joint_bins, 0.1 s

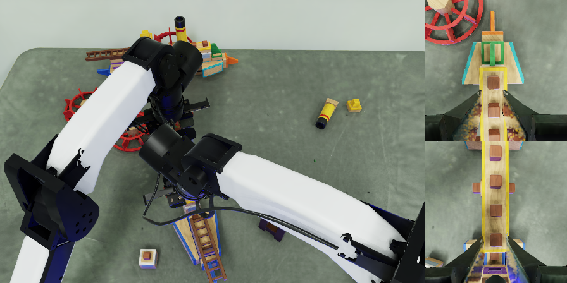R joints 54 112 99 -57 14 32, 305 36 128, 36 12 -93, 32 -95 1, 19. L joints -29 138 145 -87 -10 -47, 447 85 131, 21 6 -98, 33 -95 1, 20. Camera 5 -8 708, 58 0 -81, 1 -100 0

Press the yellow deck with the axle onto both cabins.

127 129 128 128 127 128 55 129 130 128 128 130 128 56
